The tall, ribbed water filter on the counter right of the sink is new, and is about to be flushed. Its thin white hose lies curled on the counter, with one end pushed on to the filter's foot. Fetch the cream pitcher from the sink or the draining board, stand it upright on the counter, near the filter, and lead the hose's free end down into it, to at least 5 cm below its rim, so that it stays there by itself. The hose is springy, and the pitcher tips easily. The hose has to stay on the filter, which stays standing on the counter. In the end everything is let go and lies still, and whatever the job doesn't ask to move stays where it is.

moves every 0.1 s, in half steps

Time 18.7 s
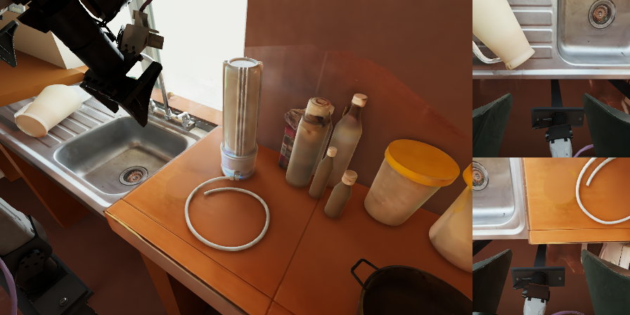C540 R450560357526588539583500445087 L333560430524589538585499447087

L487512511496494501460
L471524521491488502460
L455540535487480502464
L448548543482478503486
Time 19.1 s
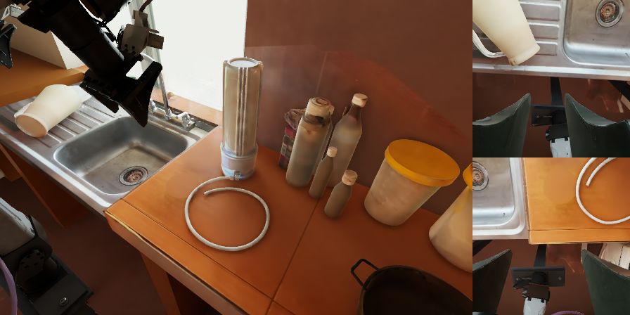C540 R450560357526588539583500445087 L328564434519592535589498454038

L447550545483476501492
L448550543485478500500
L449550541485478500500
L447550541486478498500
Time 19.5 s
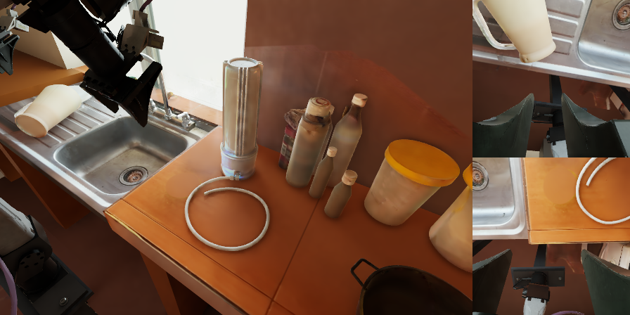C540 R450560357526588539583500445087 L318573440513595528595497468034

L461538533490484499500
L460540530490484499500
L457542533490482497500
L445552538486478498500
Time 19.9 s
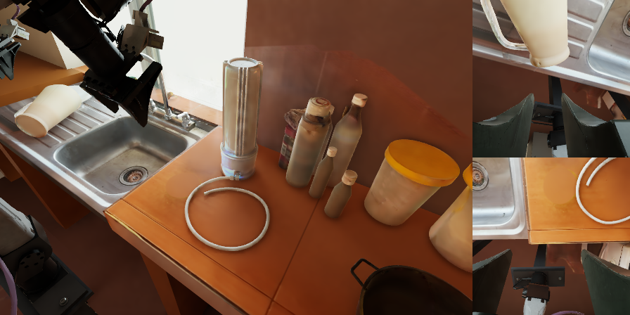C540 R450560357526588539583500445087 L310580446510597523597495478034

L458544530488482499500
L459544528490482499500
L454542530492480500500
L443552533488474499500
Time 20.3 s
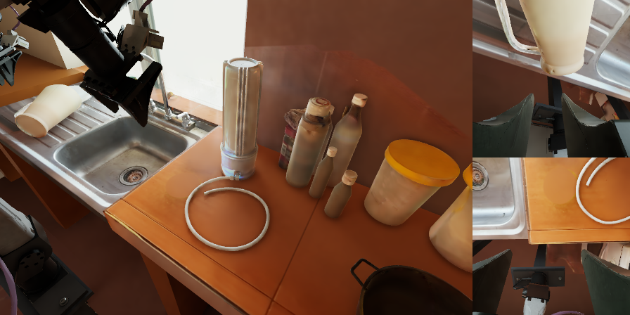C540 R450560357526588539583500445087 L303588450508598516599494488034

L454546529490478499500
L458542530494480500500
L461534528496480501500
L459536526494480500500
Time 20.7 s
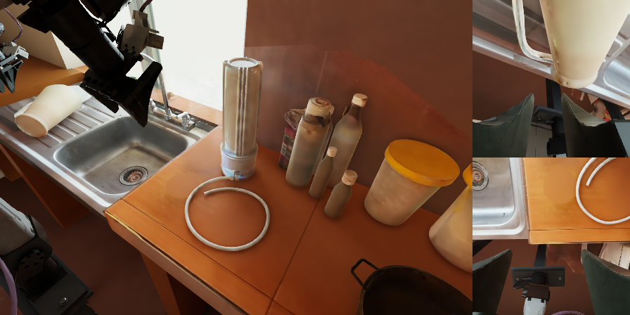C540 R450560357526588539583500445087 L296596452507599509600493498034

L463532527496480501500
L469522529499484502500
L478504525503488503500
L481502524506488502500
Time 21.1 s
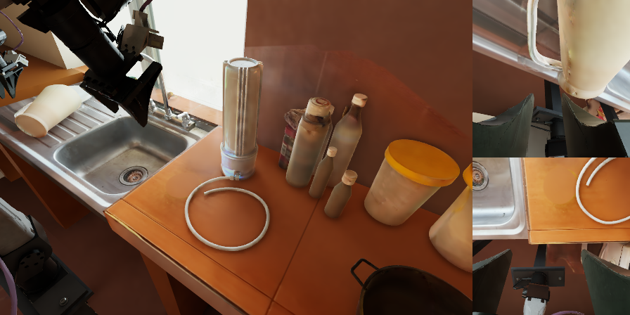C540 R450560357526588539583500445087 L293602454507600505600493504034

L481502524506490502500
L481506524504488501500
L481508522501490502500
L483508522503490503500
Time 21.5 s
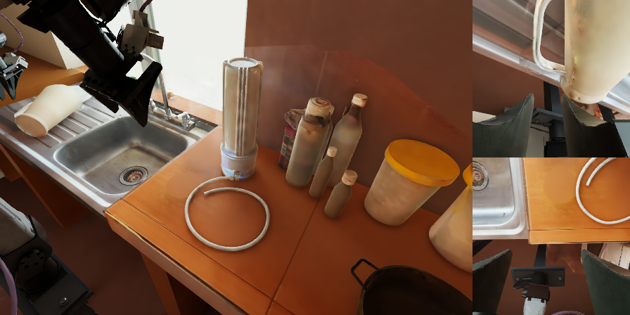C540 R450560357526588539583500445087 L291604454507600503600493507034

L481504524503490503500
L481502522504490501500
L484500518504490501500
L489496516506492502500
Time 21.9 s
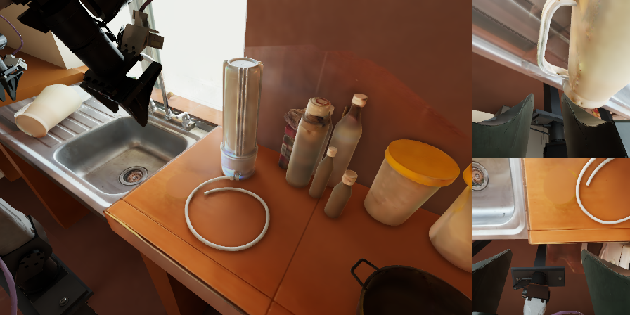C540 R450560357526588539583500445087 L290606455507600503599493509034

L491494516506494502500
L491492516506494502500
L492492514506496502500
L491492516506496502500
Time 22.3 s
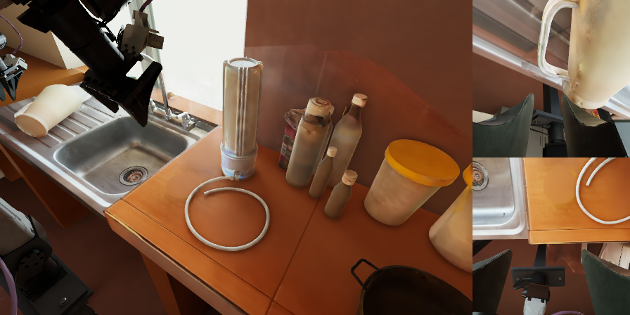C540 R450560357526588539583500445087 L290605456506600503599493510034

L492494512504496501500
L495496509
L496500505
hold
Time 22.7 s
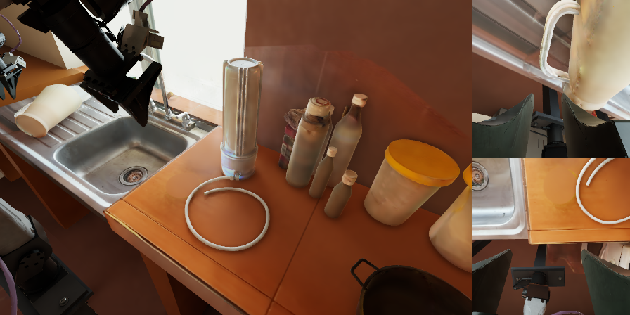C540 R450560357526588539583500445087 L289605457506600505599494511034

hold
hold
hold
L497524497499500502500
L493550494499500504500
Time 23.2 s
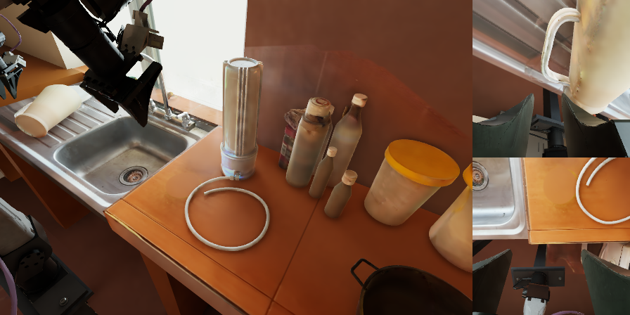C540 R450560357526588539583500445087 L288606459505600508599494511034

L497570482495500503500
L501568469489502501500
L502552471491502502500
L503542476494502500500
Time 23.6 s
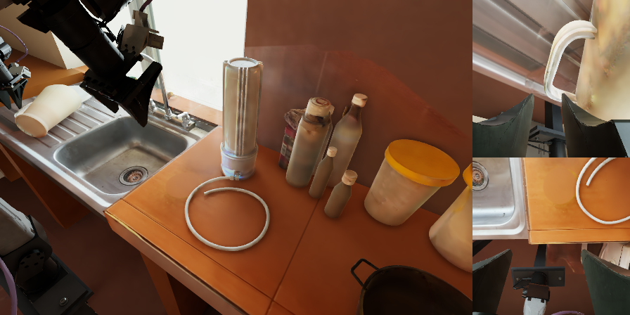C540 R450560357526588539583500445087 L288616458503600507599496512034

L502534478
L504530478
L504526480
L504526478
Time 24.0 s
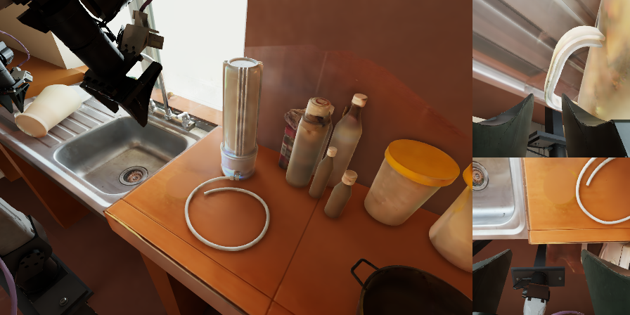C540 R450560357526588539583500445087 L288620458503600507599496512034

L506526479
L504528478494502500500
L506526479
L506522479494502498500
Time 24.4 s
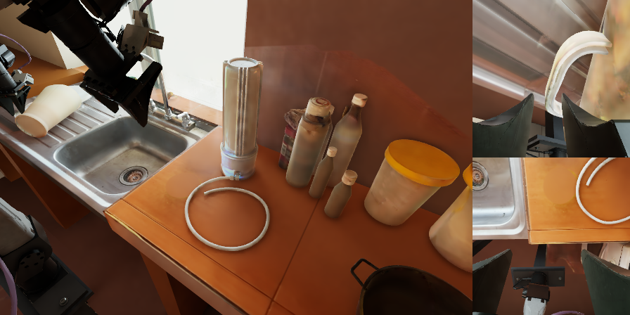C540 R450560357526588539583500445087 L287623458503600507599496512034

L506516479494502498500
L506512481494502498500
L506512481494502498500
L506512481494502498500
L506512481494502498500
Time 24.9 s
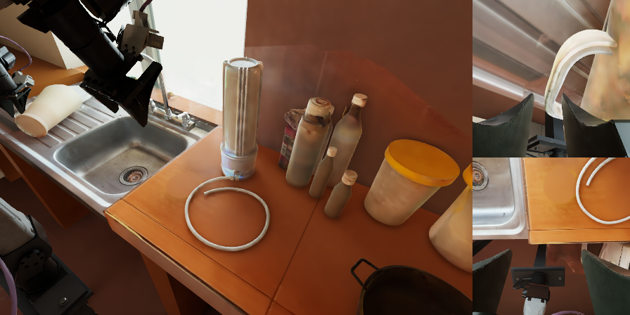C540 R450560357526588539583500445087 L288624457503600506599496512034

L504506485
L504500493
L503498497
L502496499
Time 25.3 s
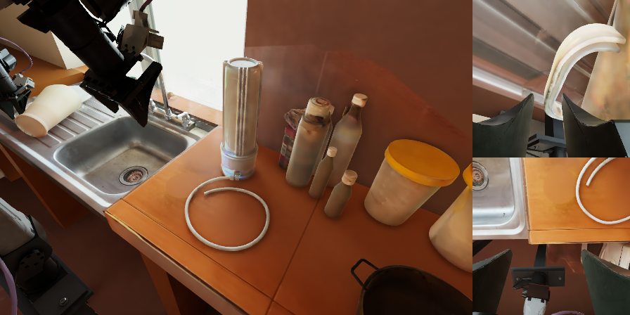C540 R450560357526588539583500445087 L288625455504600504599496512034

L502496499
L502496501
L502496501
L501494502
L501496502
L501494502
L501494502
L501496502
L499496502
L499496502
L499496502
L501496502
L501496502
L499496502
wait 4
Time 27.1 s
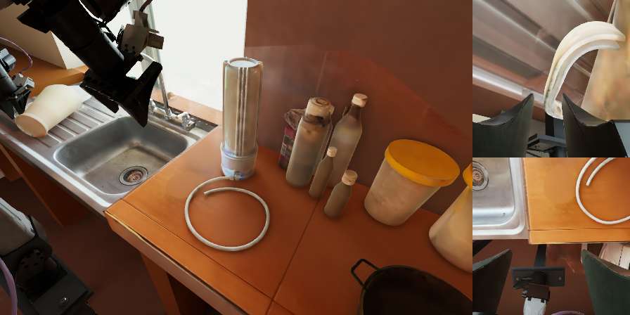C540 R450560357526588539583500445087 L288625455503600504599496511034

R500500500500500500460 L502498501500500500466
R500500500500500500460 L502498501500500500466
R500500500500500500473 L500498500500500500485
R500500500500500500494 L498498501500498500489
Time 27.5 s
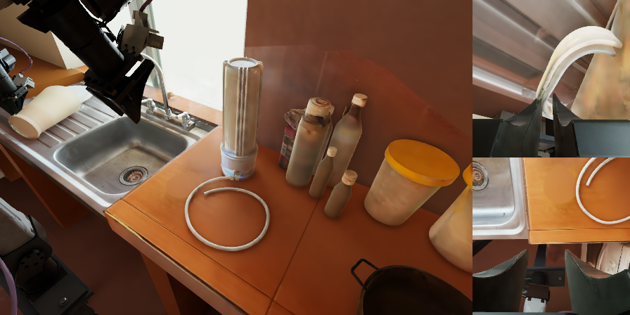C540 R450560357526588539583500445044 L288625455504600504599496511011

L499500502500498500489
L499500502502500501489
hold
hold
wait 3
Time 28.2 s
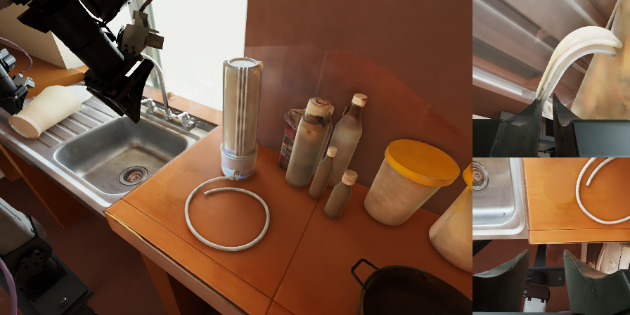C540 R450560357526588539583500445042 L288625455504600505599496511012

hold
hold
hold
L516482488
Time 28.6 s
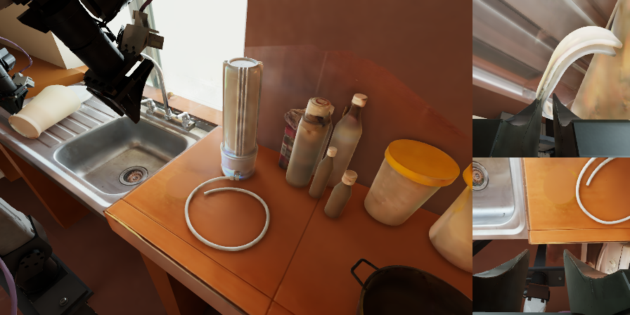C540 R450560357526588539583500445042 L288624456504600505599496511012

L529466479
R521506493500498500500 L554430470504500499490
R543512487502496501500 L579408464509500496490
R580526475504488499500 L595394467523500494490
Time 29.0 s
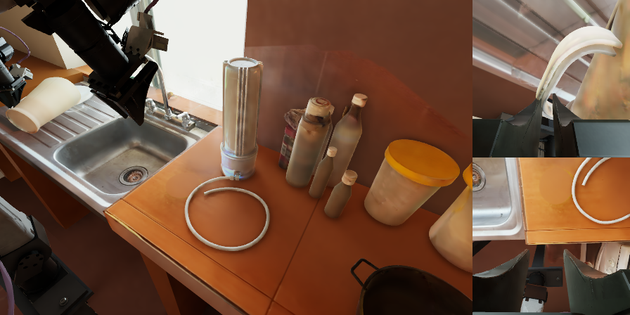C540 R454561355527588539582500443042 L296612451503599510600496509012

R606536470506482500500 L602392471532500489490
R619546463507474498500 L609394469536500483490
R620550466511468497500 L613398470537502479490
R620554466514464496500 L617404471540502478490
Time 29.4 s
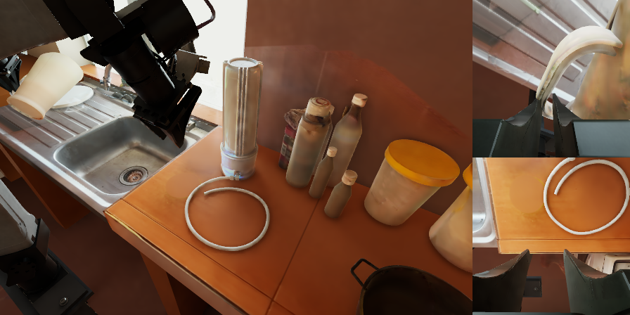C540 R475569346525587542585501447042 L313592446508594534599490504012

R619556470516462494500 L618408472540504476490
R621560478517460490500 L622414466538506476490
R625558486519460485500 L622418466538506478490
R626554497518460480500 L624430465535506479490
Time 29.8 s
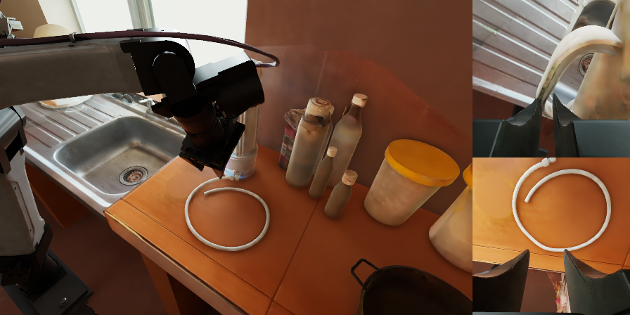C540 R495583340517585549591505459042 L334574441523578558597479490012

R626556503517462478500 L622440466535506481490
R624566511515462477500 L623458469534504485490
R619574513513464477500 L625470471532502489490
R612580517513466477500 L625488471529500492490
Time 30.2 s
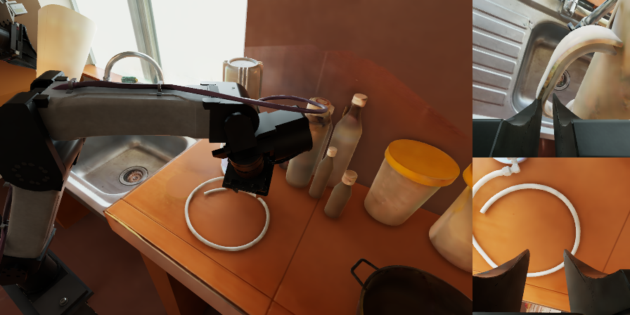C540 R514599341514582555597500475042 L358564433540559570592472471011

R605582518510466478500 L622498473531498494490
R583564515510472480500 L619510470530496496490
R569548514509476482500 L621518468530494498490
R543514508509484484500 L621536464529492502490
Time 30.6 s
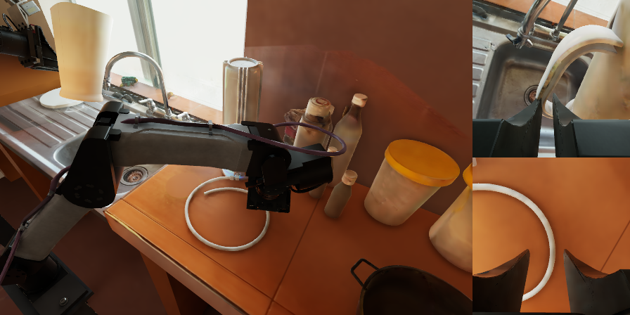C540 R525613343511581558599496488042 L383561424551540576586471458011

R531492507510490486500 L619550461528490504490
R522482504510494488500 L613560453527488506490
R520482502509496490500 L610562450529488508490
R518484501509498492500 L603568444528488510490
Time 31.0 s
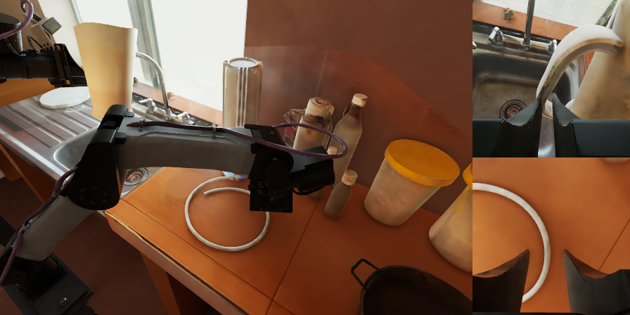C540 R527614343511580560599493490042 L405566413555525579583474451011

R516484501506498493500 L599574439528490510490
R512488501506498495500 L594580433528490512490
R508496502 L591586430527490514490
L586594427527488514490
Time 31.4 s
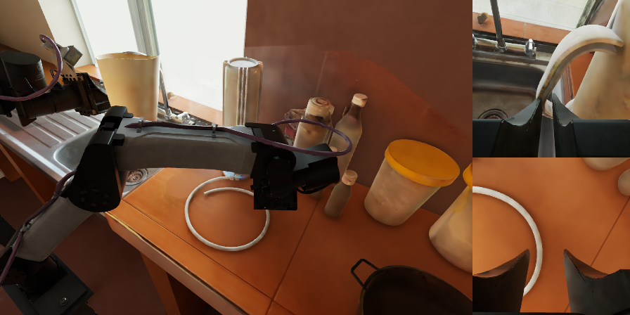C540 R529611343514577562599490491042 L424576399557513581582478446011

R498506499 L584592424526490512490
L576586430524490509490
L571584435523490509490
L548576456516490509490
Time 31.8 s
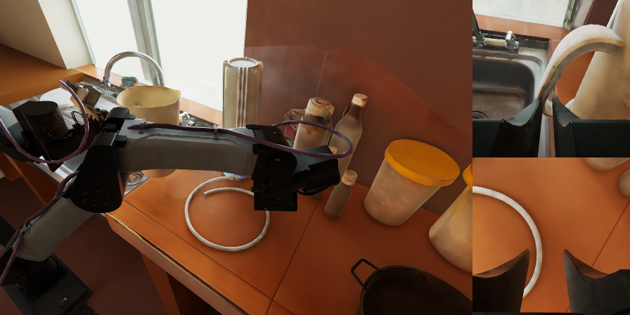C540 R529612343513577562599490491042 L437589386557503582582484444011

L531572471513490512490
L515546490508490509490
L511524497505492506490
L509512496501494502490
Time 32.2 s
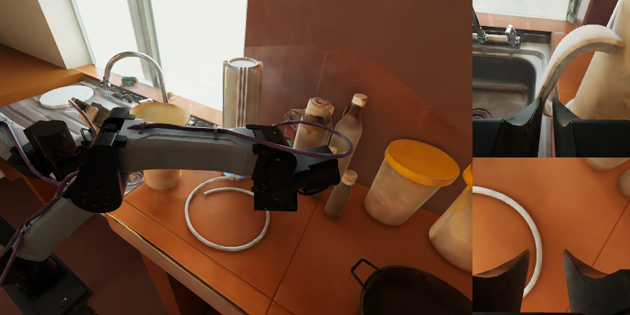C540 R529612343513577562599490491042 L438595384554502584584490446011

L512510495
L512512495
L512514493
L510514495
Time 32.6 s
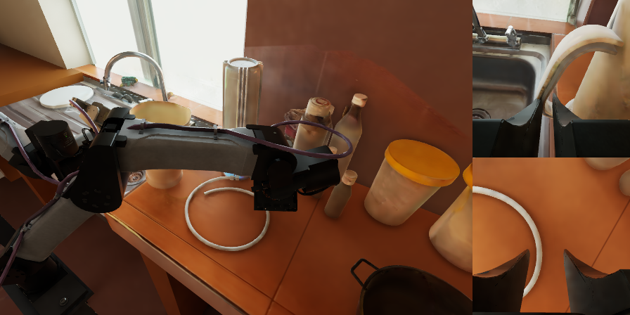C540 R529612343513577562599490491042 L439595384553501585584489447011

L506514495
L502508499
hold
hold
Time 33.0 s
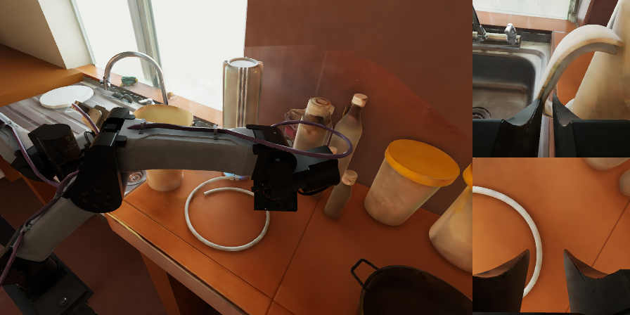C540 R529612343513577562599490491042 L439597384553502585585490448011

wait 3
L501506498
L499512496496500499490
L499514496
L500514494493500496490
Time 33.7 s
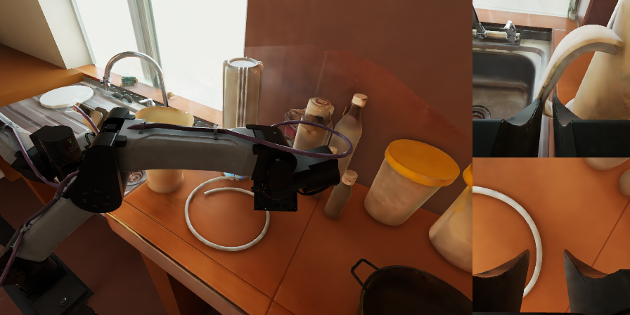C540 R529612343513577562599490491042 L439598383553503585585490448011

L500514494491500493490
L500512494493500494490
L500514494493500494490
L498518493493500496490
